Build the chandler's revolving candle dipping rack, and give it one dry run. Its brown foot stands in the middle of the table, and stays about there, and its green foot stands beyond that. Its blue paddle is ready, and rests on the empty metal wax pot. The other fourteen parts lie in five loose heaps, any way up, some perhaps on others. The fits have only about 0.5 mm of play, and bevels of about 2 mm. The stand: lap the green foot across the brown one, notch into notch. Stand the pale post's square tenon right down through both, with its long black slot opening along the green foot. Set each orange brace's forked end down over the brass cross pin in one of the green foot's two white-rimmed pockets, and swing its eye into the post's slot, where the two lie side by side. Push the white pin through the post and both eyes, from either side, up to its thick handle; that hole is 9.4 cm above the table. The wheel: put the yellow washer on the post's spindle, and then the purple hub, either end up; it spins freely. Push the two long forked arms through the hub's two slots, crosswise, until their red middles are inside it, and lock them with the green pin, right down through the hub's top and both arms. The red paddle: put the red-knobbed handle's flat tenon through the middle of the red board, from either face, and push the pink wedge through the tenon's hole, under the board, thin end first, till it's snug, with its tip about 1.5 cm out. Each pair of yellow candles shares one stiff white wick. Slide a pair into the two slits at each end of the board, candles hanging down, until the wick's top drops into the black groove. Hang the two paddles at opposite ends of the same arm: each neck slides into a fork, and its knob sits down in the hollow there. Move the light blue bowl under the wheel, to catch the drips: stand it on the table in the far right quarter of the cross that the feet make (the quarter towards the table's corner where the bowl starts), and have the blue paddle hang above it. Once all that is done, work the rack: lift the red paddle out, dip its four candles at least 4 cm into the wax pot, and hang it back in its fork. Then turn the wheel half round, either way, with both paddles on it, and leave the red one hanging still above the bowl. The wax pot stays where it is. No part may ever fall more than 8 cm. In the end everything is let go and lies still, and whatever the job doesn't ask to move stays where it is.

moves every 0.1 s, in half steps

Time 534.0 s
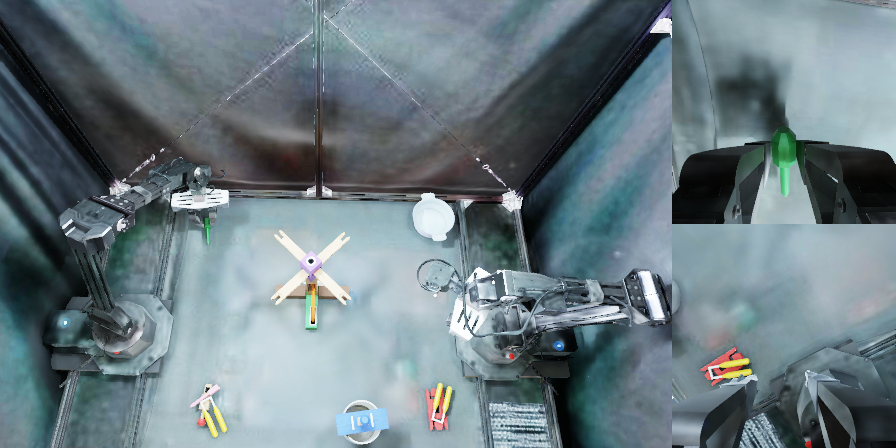C565 R569750309486599500450493414032 L413804388502599486401500488016

L525428493514516485490
L538430482516524480490
L548434471519530476490
L552438466519532474490
L556440464519534472490
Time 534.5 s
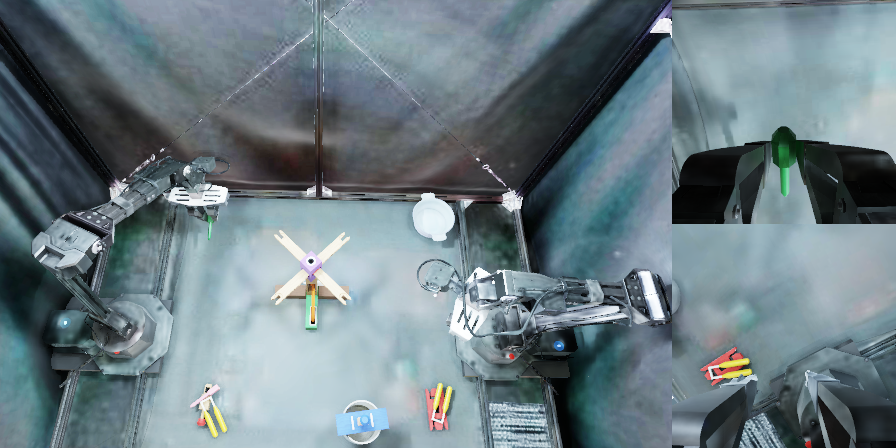C565 R569750309486599500450493414032 L420789385517599498402517509016

L557442460519534472490
L559444458519532472490
L563440459521532472490
L563442457519532474490
L565442457519534474490
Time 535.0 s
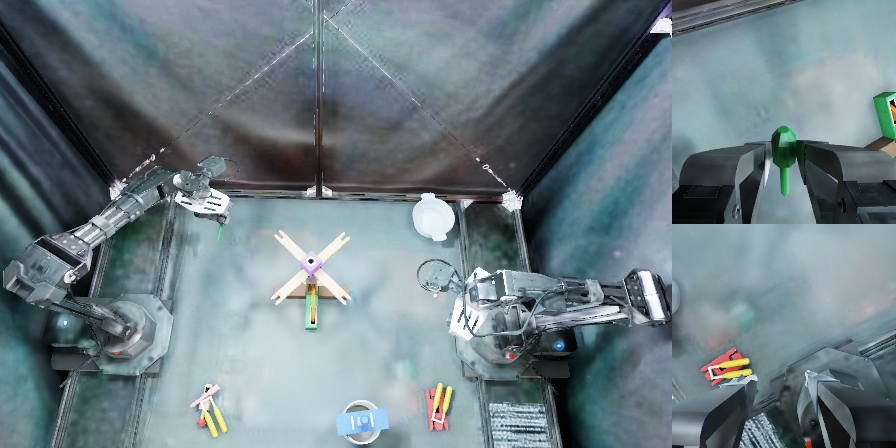C565 R569750309486599500450493414032 L433774377537593507413532538016

L565446455519534474490
L567444457519532472490
L568444453519534472490
L568444453517532472490
L570444453517532472490
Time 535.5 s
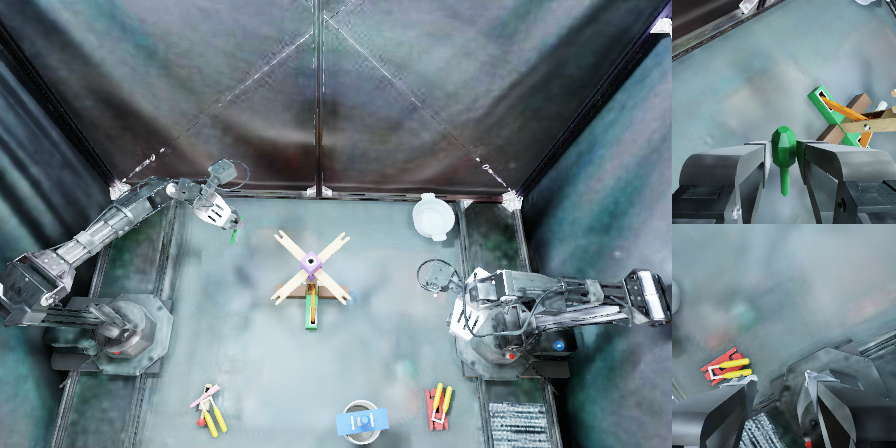C565 R569750309486599500450493414032 L446761369558581510434539564016

L570446453517532474490
L568446453517534474490
L570444453517534472490
L571440458517532472490
L571438458519532470490
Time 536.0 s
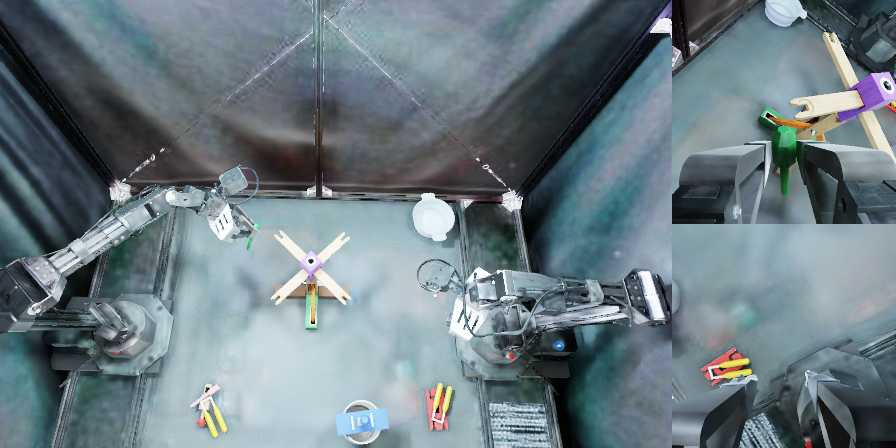C565 R569750309486599500450493414032 L459749359574567503462538584016

L571438460519534470490
L571436460519534470490
L569440461517532472490
L569446459517532472490
L569452461515532472490
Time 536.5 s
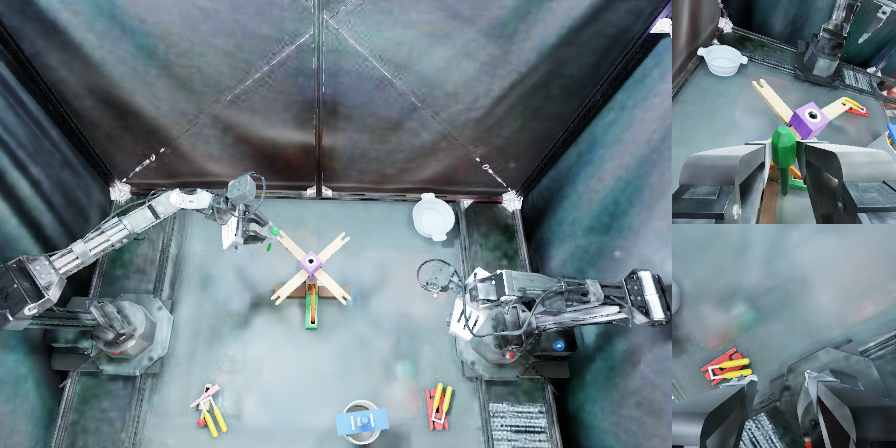C565 R569750309486599500450493414032 L472736350586550492493526596016

L567456463515532474490
L564460465515532474490
L563464463515534474490
L558470464513534475490
L552476470511530477490
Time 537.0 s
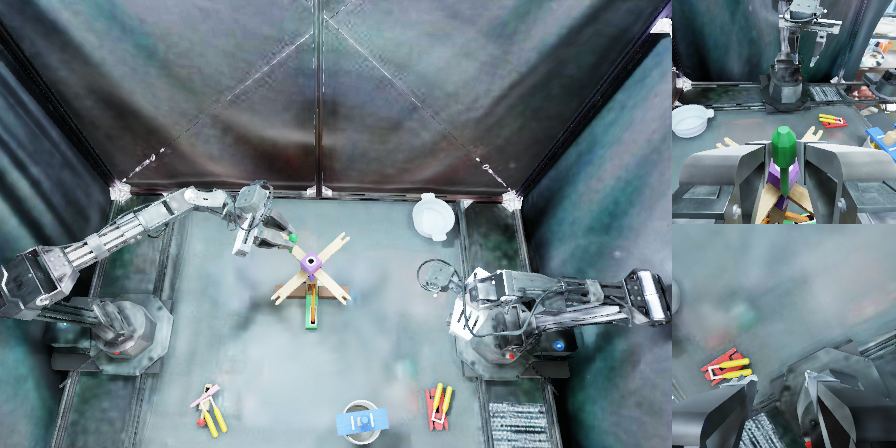C565 R569750309486599500450493414032 L483727343591535477522509597016

L543482477506522483490
L538492480506520485490
L534500484506518485490
L530504481504516486490
L523508489499510492490
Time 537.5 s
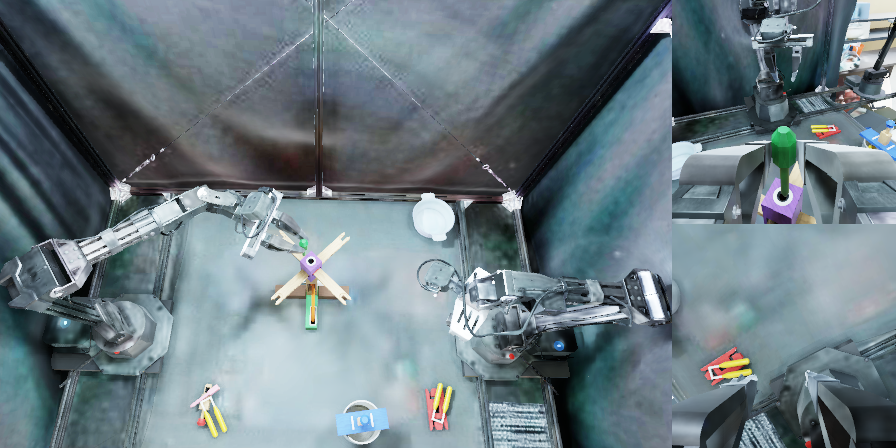C565 R569750309486599500450493414032 L488725340590527467535497594016

L517514492496506496490
L515520494
L513522495
L511526493494502499490
L509522495494502501490
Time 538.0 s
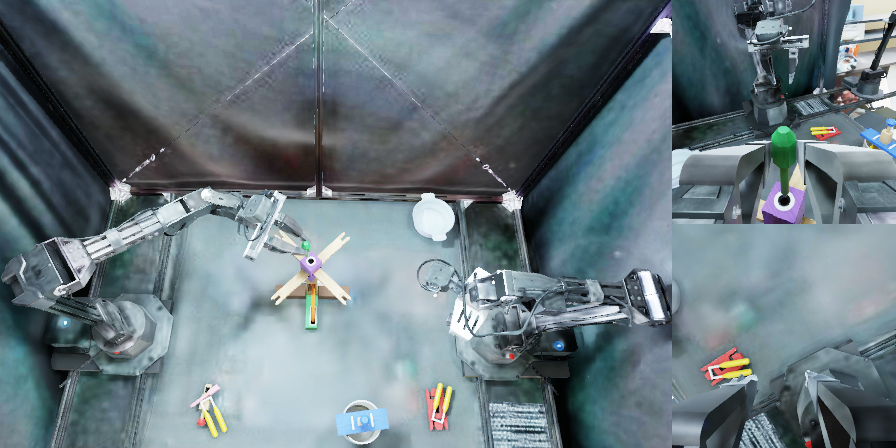C565 R569750309486599500450493414032 L490727339590525465537495593016

L508518497494502501490
L509514495494502501490
L508516497494500501490
L508516497494500503490
L509514495
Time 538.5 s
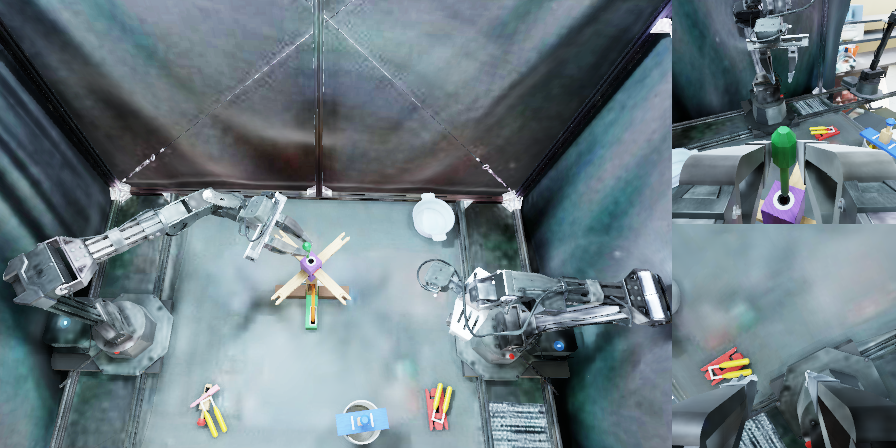C565 R569750309486599500450493414032 L490728339590525465537496593016

L507510495
L504506496
L502504500
hold
hold
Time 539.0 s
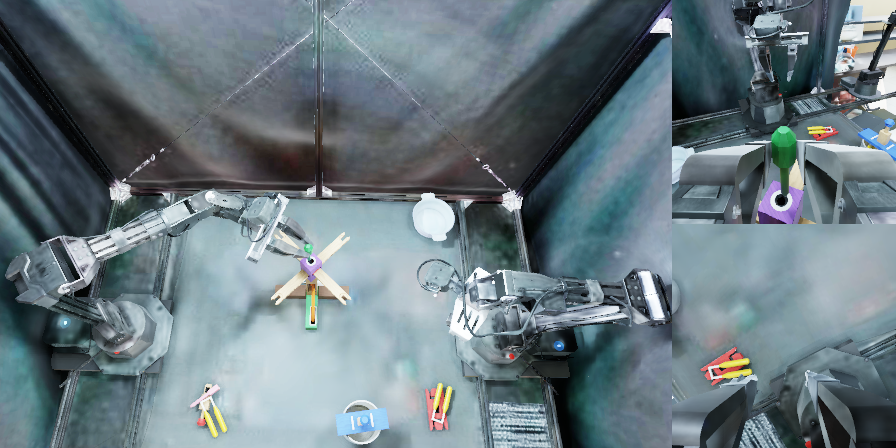C565 R569750309486599500450493414032 L491729339590525464538498593016

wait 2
L502506500
L504510502
L506516505
L506516505
L502510502
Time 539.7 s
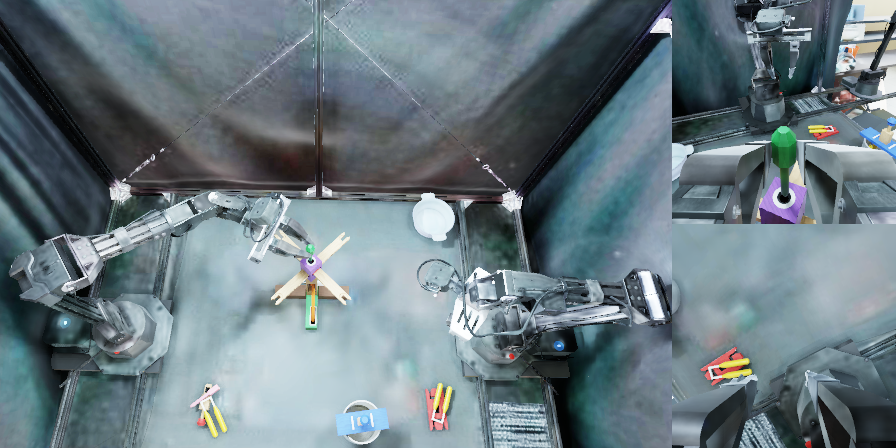C565 R569750309486599500450493414032 L492731339590526464537499593016

hold
hold
hold
hold
L500504500
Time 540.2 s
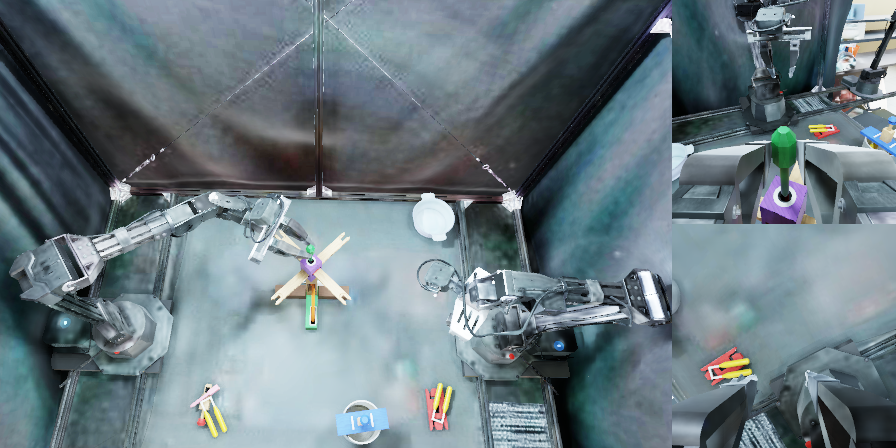C565 R569750309486599500450493414032 L492732339590526464537499593016

L500508498
L500508496
L502512496
L502512498
L500516496
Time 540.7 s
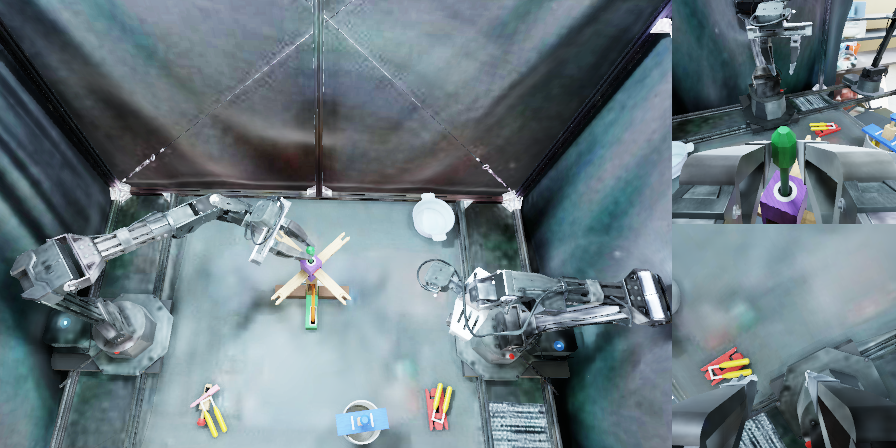C565 R569750309486599500450493414032 L492734340590526465537498593016

L500514496
L500514498
L502514498
L502514500
L502516500
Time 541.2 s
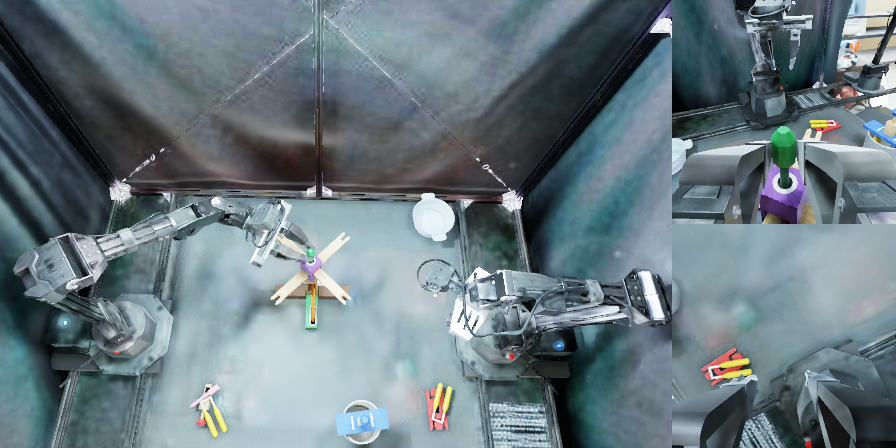C565 R569750309486599500450493414032 L492737340590525465537498593016

L500514498
L500516498
L500518502
L500516500
L500514500
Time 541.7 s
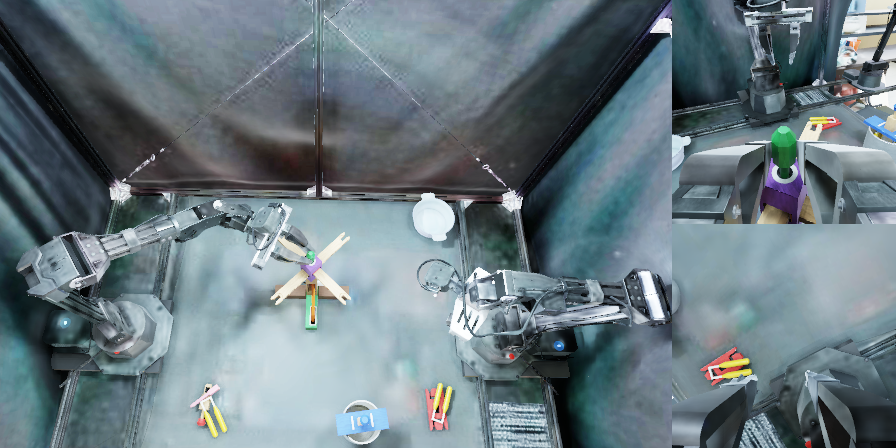C565 R569750309486599500450493414032 L492741339590525464537498593016

L500516502
L500516502
L500514500
L500512500
L500510500
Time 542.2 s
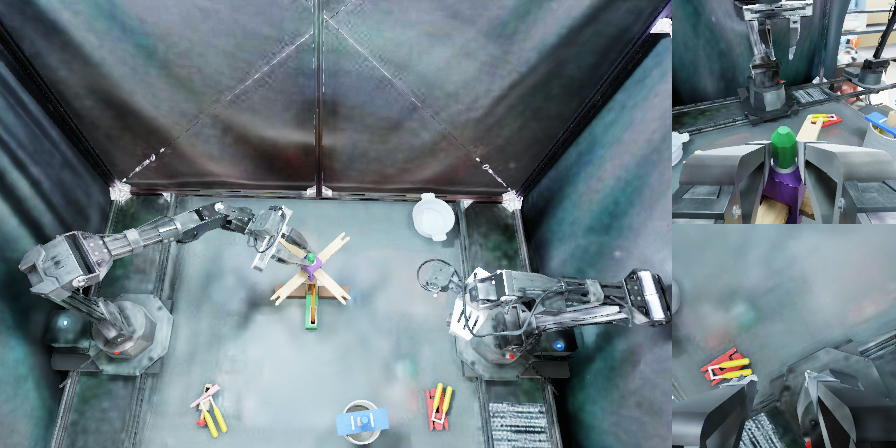C565 R569750309486599500450493414032 L492744339590525464537498593016

L500506500
L500504500
hold
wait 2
L500498500500500500514
L500500498500500500514
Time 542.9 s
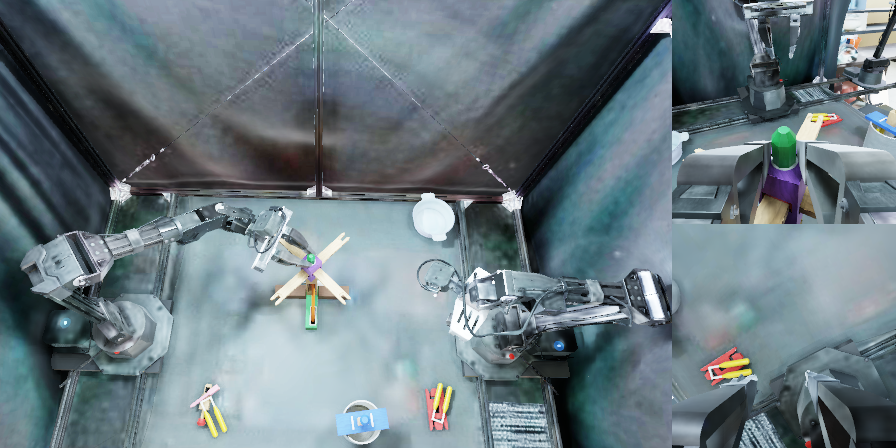C565 R569750309486599500450493414032 L492745339590525464537498593023

L500500500500500500511
hold
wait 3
R502506516498502498500 L487498505
R504514533496504496500 L477494509
R510524555495510493500 L460490514502500502500
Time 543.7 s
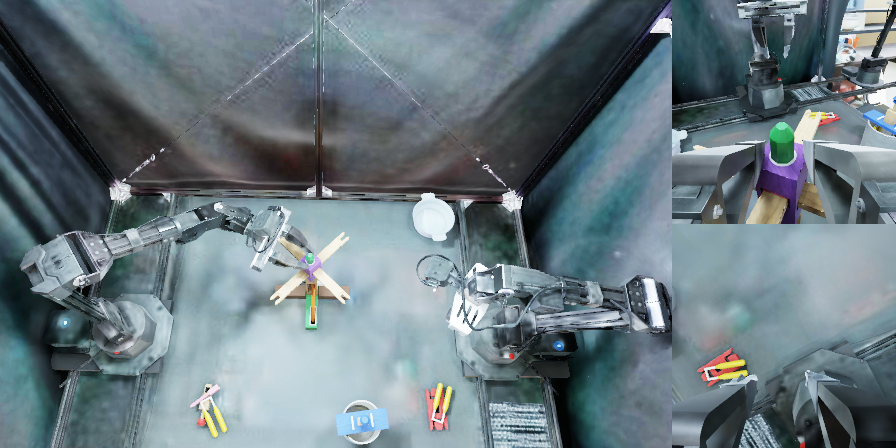C565 R570751313487599499449493414032 L490745340589526464538499593028

R513530568493512493500 L450482517
R510526555492512495500 L456482513
R512528556491512495500 L456492499505498509500
R511530560491508495500 L453498487506498515500
R514530570491512493500 L450502480510500519500
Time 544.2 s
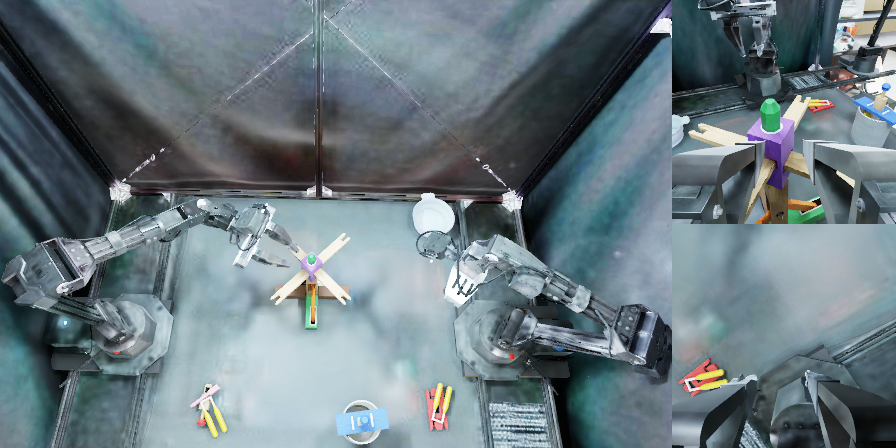C565 R573757328491599495443490419032 L480745340587533464538499593028

R514532570489512493495 L448508480512500521500
R514534570489512493495 L448514478513498524500
R512530574491512495500 L448516476513498524500
R507520549494508497500 L464510484510498517500
R506516553494508499500 L464512480510500517500
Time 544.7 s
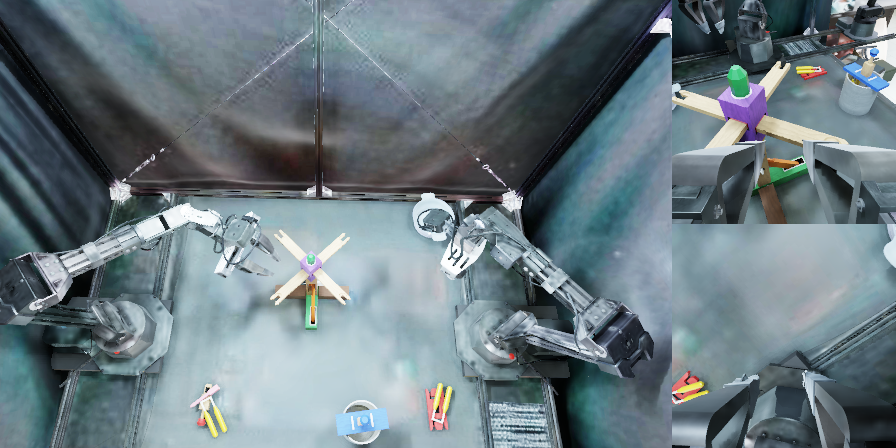C565 R576764342496599488435488425028 L470748335581550468538498593028

R507518563494506497500 L459516473512500521500
R512522576492510497500 L453518471513500524500
R506514555496508500500 L468512480510500517500
R506514555496508500500 L466512482510498517500
R507518563494508497500 L460516477510498521500
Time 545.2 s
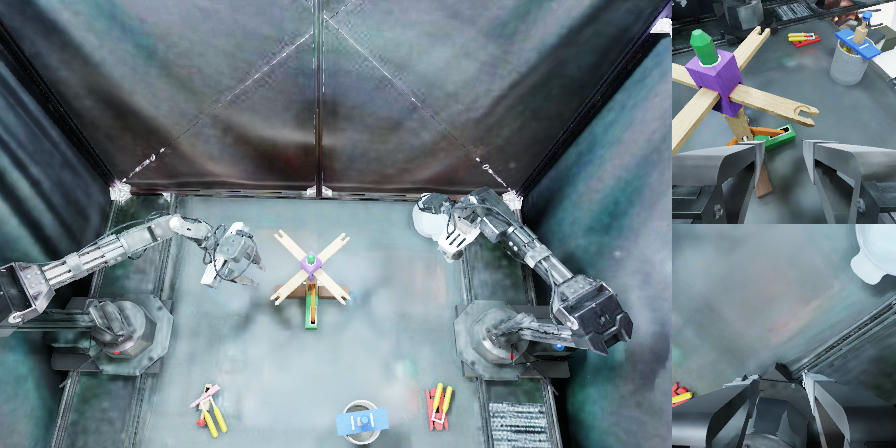C565 R579769354498598482431485429028 L462751330572564472538498593028

R512522576494510495500 L453518471513500524500
R508514557496508498500 L466514480510500517500
R508512557496508498500 L466514480510500517500
R509516565494508497500 L460518477509500523500
R511520578494508497500 L455520473513500526500
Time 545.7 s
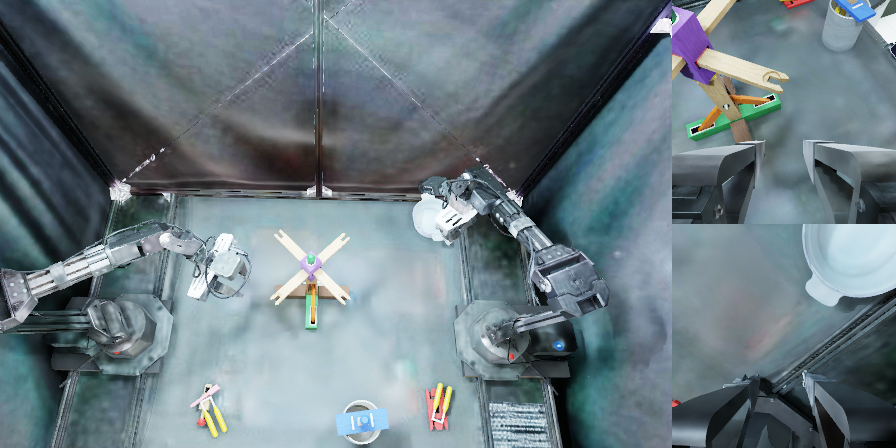C565 R581775368500597476425484436028 L453754325560576477538498593028

R508512555498506498500 L466516482510500519500
R510510555498506498500 L466514482510500517500
R509514565496508498500 L460518481512498521500
R514518576494510495500 L453520475513500526500
R510508555496508498500 L466514482510502517500
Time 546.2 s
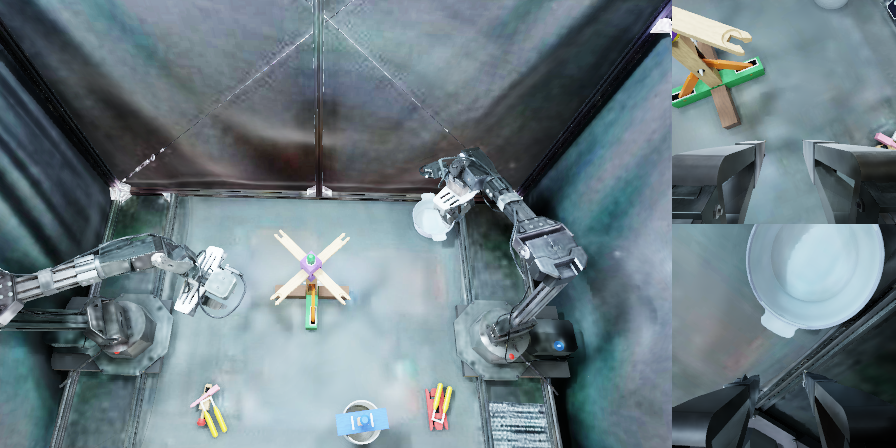C565 R583780381501596471421484441028 L445757320548586483538497592028

R510508555496508498500 L466516484510500517500
R509512565496508498500 L460520483512498521500
R512516576496510496500 L454520477513500526500
R510506555498508496500 L468514484510500519500
R509506547498506498500 L469514487510500517500
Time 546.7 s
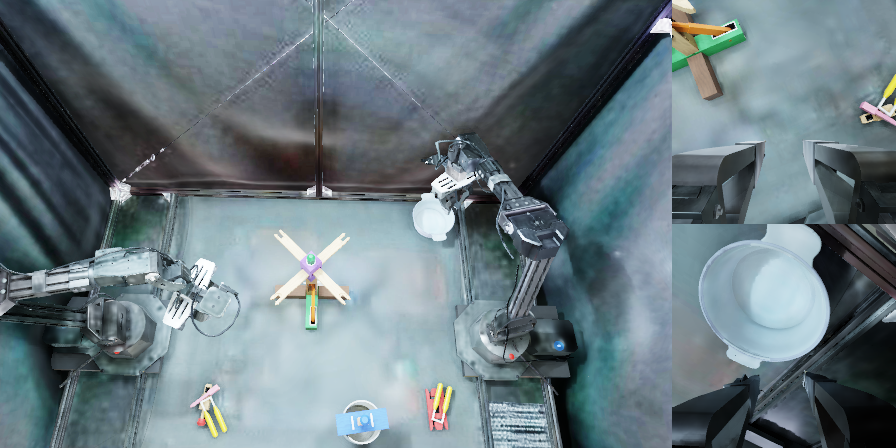C565 R586786394503594465417483447028 L435761315533594489539497592028

R505506545498506498500 L467514486510498517500
R505506543498506498500 L468514482510500517500
R508504537500506498500 L473512487510500515500
R507500531 L479510494509500513500
R504496521502504500500 L482510496507500511500
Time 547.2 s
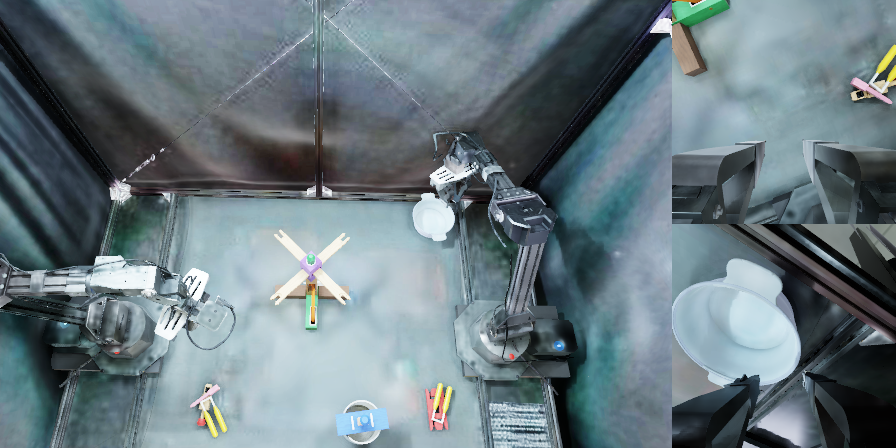C565 R588791402504592462415483450028 L429763311522597494539497592028

R501494512 L484510496507498509500
R499494508 L484510496507498509500
R499494508 L486506496507500507500
R499494508 L486506496507498507500
R499494508 L486508496505498509500
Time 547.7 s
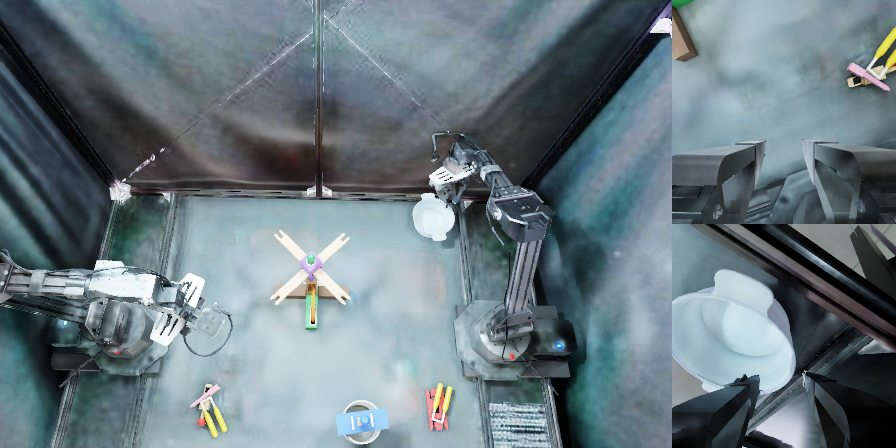C565 R588794403504592461414483451028 L425764309516599498539496592028

R499490508 L492506499506500505500
R499486506 L498504502
R502484504 L502502504
R500482504 L502502504
R501482506 L504502504
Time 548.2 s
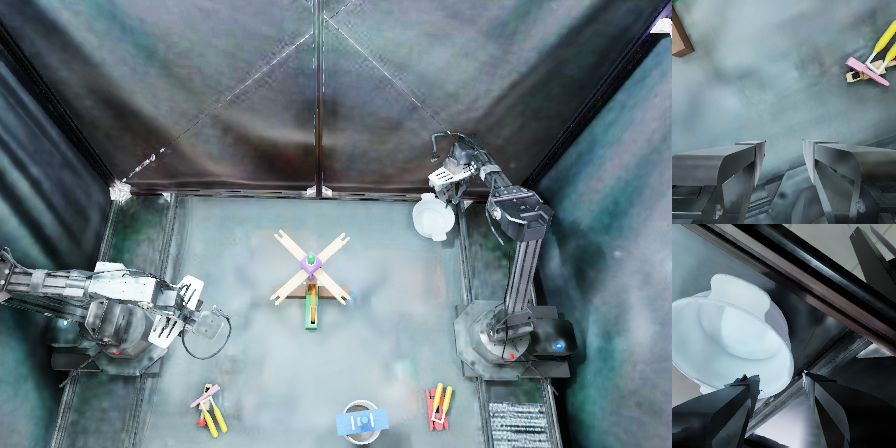C565 R588795403504592461414483451028 L424764309515599499540495592028

R500482504 L504502504
R498482504 L502502502
R498484504
R498484504
R500488504
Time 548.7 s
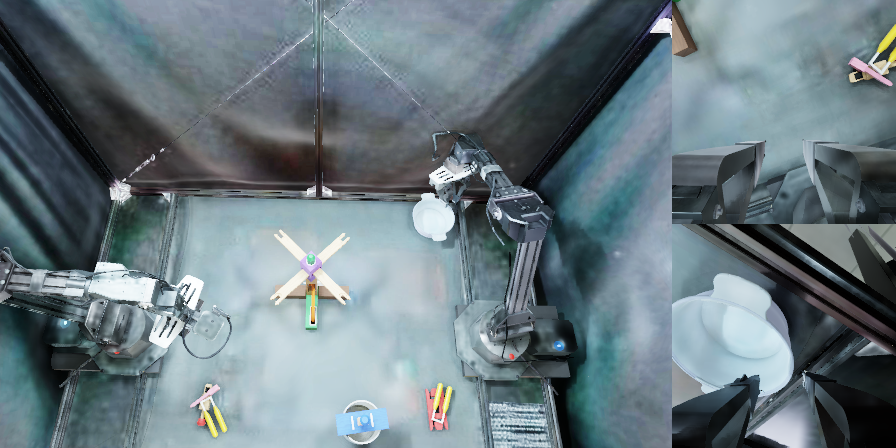C565 R588793403503593462414483451028 L425765309515599500539494592028

R500492502
R500496502
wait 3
R500506498
R498512496
R498514496
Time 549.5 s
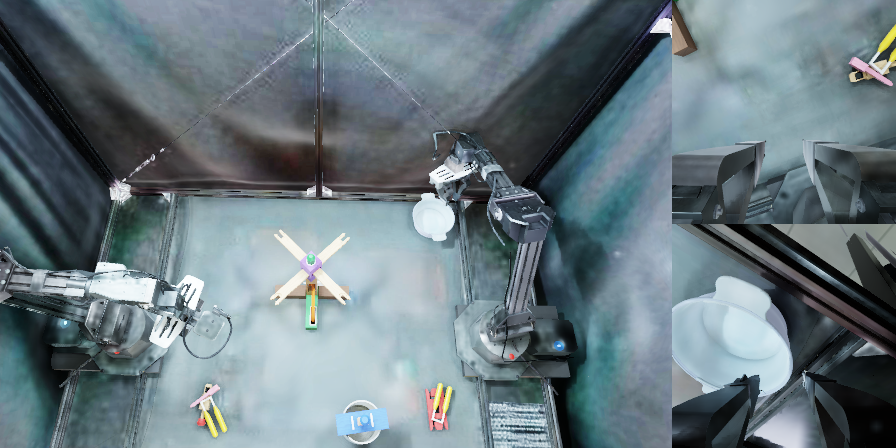C565 R588793404503593464414484451028 L425765309515599500539494592028

R499520490
R499522488
R499522488
R500524486
R499526488
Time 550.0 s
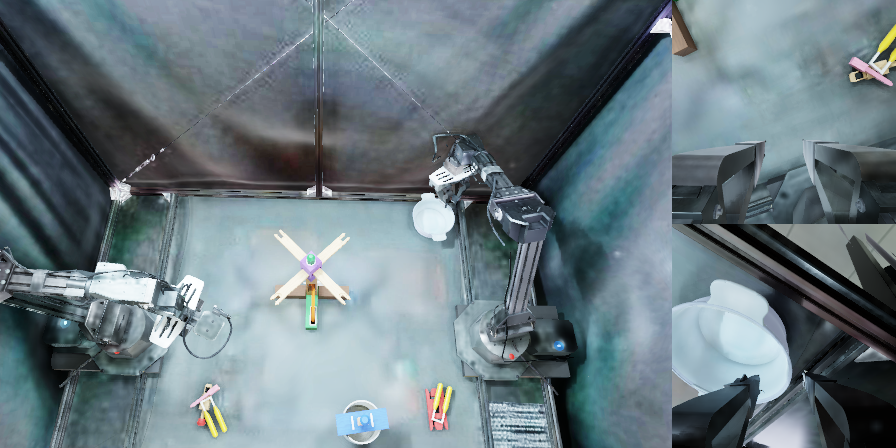C565 R588795404503594465414484451028 L425765309515599500539494592028

R500526486
R500526486
R498528486494502497500
R498528484494500497500
R498532484494500499500
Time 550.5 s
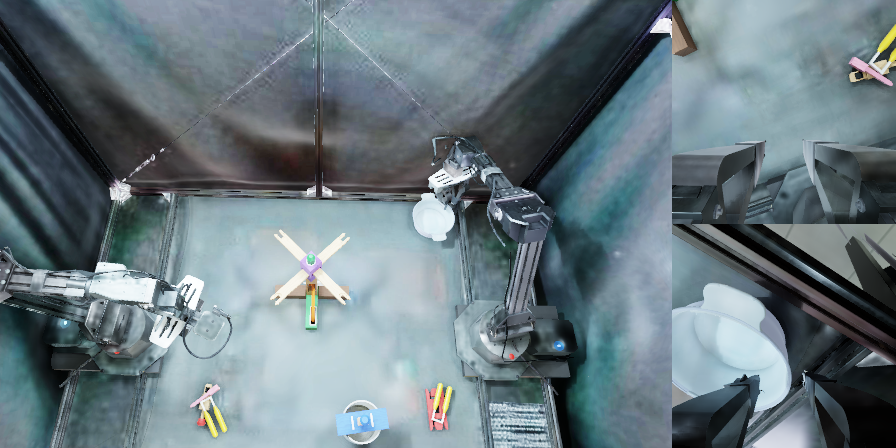C565 R588797403502594465414484452028 L425765309515599500539494592028

R498534484494498499500
R498534484492498497500
R498534484492498497500
R498536484492498497500
R500532482492498497500
